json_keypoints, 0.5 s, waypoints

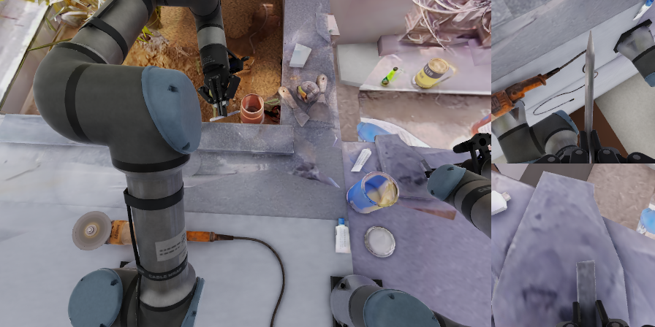R 378 -541 69, 31 14 -94, 42 -91 0, 17. L 462 93 219, -92 -20 -33, 1 -87 50, 6. Camera 101 -3 780, 36 4 -93, 7 -100 -2
{"right": {"points": [340.0, -558.4, 182.0, 369.8, -524.4, 69.3, 385.5, -557.9, 69.4]}, "left": {"points": [572.5, 117.8, 258.5, 462.0, 81.9, 225.7, 461.7, 104.7, 212.5]}}

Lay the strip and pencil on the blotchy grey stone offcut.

{"right": {"points": [340.6, -558.2, 168.2, 373.9, -532.0, 55.5, 382.4, -550.1, 55.5]}, "left": {"points": [572.4, 117.9, 258.7, 461.9, 84.6, 224.1, 461.7, 101.9, 214.1]}}
